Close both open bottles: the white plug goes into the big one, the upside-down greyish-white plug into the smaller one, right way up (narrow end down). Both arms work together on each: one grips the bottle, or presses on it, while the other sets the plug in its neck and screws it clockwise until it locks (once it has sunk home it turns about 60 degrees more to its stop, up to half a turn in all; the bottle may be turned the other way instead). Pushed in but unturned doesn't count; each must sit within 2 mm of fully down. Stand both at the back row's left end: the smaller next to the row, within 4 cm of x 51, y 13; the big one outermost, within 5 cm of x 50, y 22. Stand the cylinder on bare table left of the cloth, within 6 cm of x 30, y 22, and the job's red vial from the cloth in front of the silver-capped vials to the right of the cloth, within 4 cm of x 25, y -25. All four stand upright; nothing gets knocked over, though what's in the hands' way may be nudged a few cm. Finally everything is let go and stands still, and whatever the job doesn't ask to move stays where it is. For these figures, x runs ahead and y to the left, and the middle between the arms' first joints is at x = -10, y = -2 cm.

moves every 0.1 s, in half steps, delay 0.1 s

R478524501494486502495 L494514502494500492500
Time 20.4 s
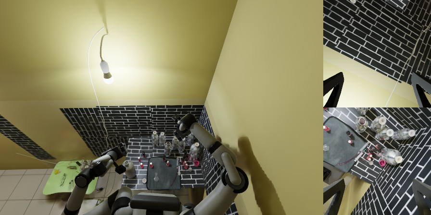C546 R534687377503594533578477558089e567639296 L433690351505563577414542471089e392718261

R454548500486472505495 L490526504487498483500
R426586497476456507488 L482546507479496471500
R416608496470450507491e491534560 L476554509474494463500
R402618494466444510487e471524557 L472560511472494459500e510524490
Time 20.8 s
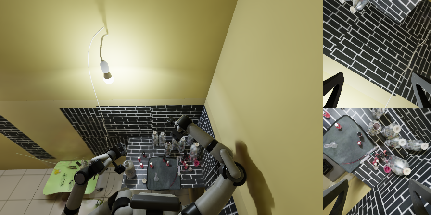C546 R522701378490597520562490578075e568644303 L431699352515572568422551463089e393719259

R396606497470440509492 L472560511472494461500e508522492
R398594503472442511487 L472554509474494463500
R404606496470442509492 L472552509474494463500
R419614490472442509489 L474562511470494461500
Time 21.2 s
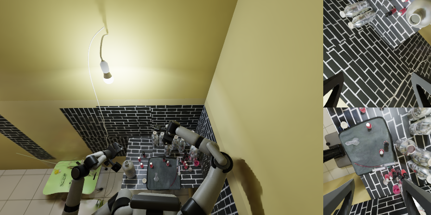C546 R503721379479598495525511596058e562651315 L426712354534578552438560450089e394722257

R427606487476440511493 L474560511472494461500
R451580488493438516500 L478558511472494461500e502518508
R469562489507436522500 L478558509472494461500e503522512
R483554485513434523500 L478552509474494463500
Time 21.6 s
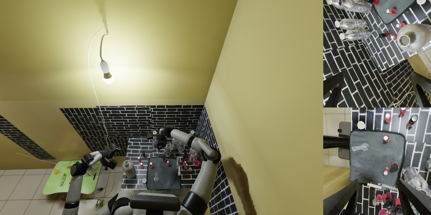C546 R491738378473594480478515596052e559662324 L423727356555576536457562434089e394724257

R493552488515436523500 L478550509474492463500
R493558482511436524500 L484562505472492463500
R493560482511436524500 L486568503470488465500e506520504
R497558488513436523500 L488568501470486465500e510524502
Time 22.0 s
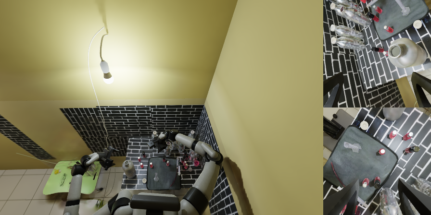C546 R488748376466591476435496576052e564672326 L419740356571566525477555420089e393726258

R496556490513436523500 L488564501472486465500
R491556488513436523500 L488562501474486465500
R485558483513434525500 L494568498472486465500
R479554479513432525500 L494568498470486465500
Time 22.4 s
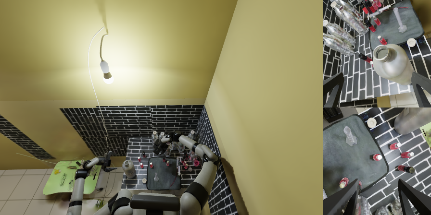C546 R488758374462587470411474538052e563686330 L418754355584550520497541409089e394730259

R479552479513434525500e449570528 L494568498470484465500e504516510
R475550475515434525500 L492568498470484467500e505518514
R469546475515436527500 L492562502474486465500
R454564458520456505500 L490558504477488469500
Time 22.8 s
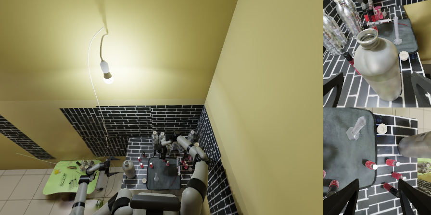C546 R487768371463585462411456491052e556700333 L418770353593532519514518403089e395732261

R441586439525478485500 L494552502479490473500
R430586415531488477500 L494530504487492481500
R432578415535494472500 L494518506491494486500e491492522
R438576413535496468500 L494512506494496490500e487486521
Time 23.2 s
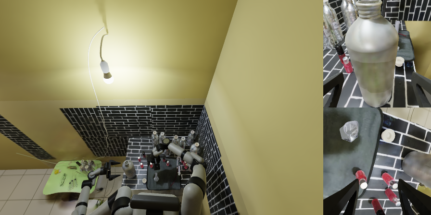C546 R474785356480596478407475473052e553712332 L418779352596519521521502402089e395733264

R434574415535496470500 L492510506496498496500
R439564431529496479500e450532498 L492498510
R443552443521494485500e446526500 L496494508
R469534481514498491500 L498494506e488482511
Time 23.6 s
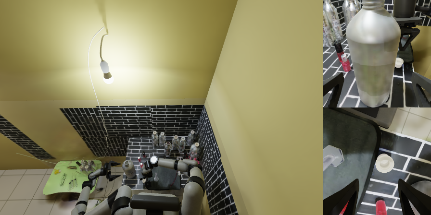C546 R464801340499600496405497468052e549719330 L417781353596517521522499402089e393732267

R484522503506500498500 L498496506e484478511
R496512506 L496498506
R498504506 L494500504
R494498500 L496498504
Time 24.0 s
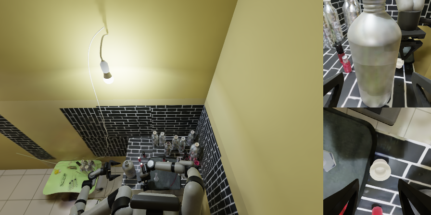C546 R464804341500600498405500469052e545721330 L417780353596517521522500402089e392730268

R494498500
R494496500
R494496500
R494498502
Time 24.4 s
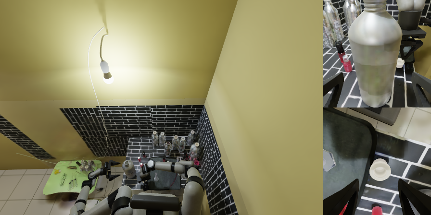C546 R463804341500600499405500469052e545721330 L417780353596518521522499402089e392730268

R496498500
hold
hold
hold
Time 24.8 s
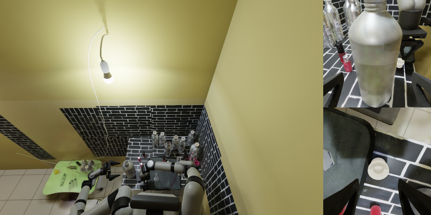C546 R463804341500600499405500469052e544721329 L417780353596517521522500402089e392730268

R500524502 L532504509
R498546504 L563510519
R502550498 L581510516
R500536492 L571508519
R496516494 L551506514
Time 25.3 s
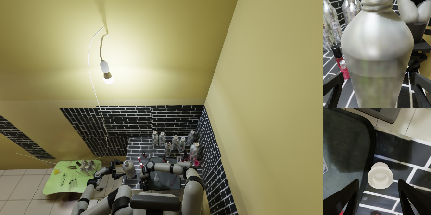C546 R463812342500600499405500470052e543723329 L429783357596518522523500403089e392730269

R498506498 L536504506
R500502498500498500476 L516500503500500500470
R500502498500500500476 L510498502500500500470
R500502498500500500488 L506500500498500500475
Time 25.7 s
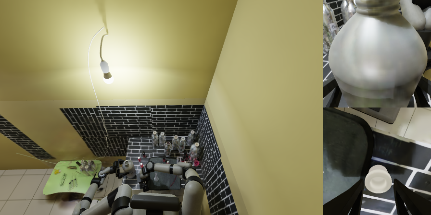C546 R462812342500600500405499469033e542724328 L433783358596517523523500403086e393731270

R502502498500500500495 L506500500498500500475
R502502498500500500495 L506498498500502498475
R500502498500500500495 L506500498
R500472502500500500505 L504484500
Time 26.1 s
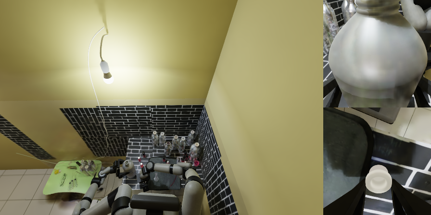C546 R462812342500600500405499469033e542723329 L433783358596517523524500403086e392731269

R502444506 L502472498
R502414544503482512500e519432527 L506450504
R510406588505466524500e520412533 L511436512
R529400611507460530500 L529426517504506500490
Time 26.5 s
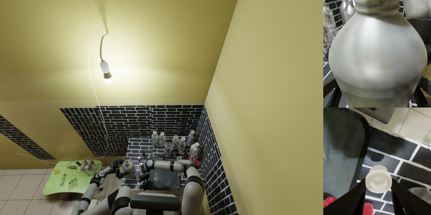C546 R460798346489599498411489456033e545716332 L434776358596518522523499403086e391728268

R545404604507458528500 L543432514500512500490
R578414577502464510500 L565432519500518498490
R597416558500470496500 L577426527504520498490e492486540
R606414545502472494500 L595436528506514498490e494488540
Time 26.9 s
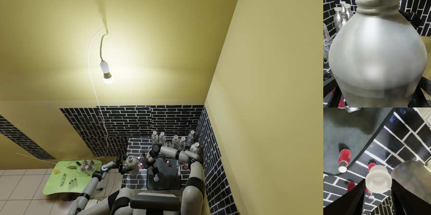C546 R473781361479597493429480433033e552701334 L446766360598518511512495401086e389724271

R608410543502474494500e546426490 L605446527508506500490
R603402525502480490500e541410484 L611468519
R597392524507486486500 L613476515
R583382512509492484500 L613474521508500498490
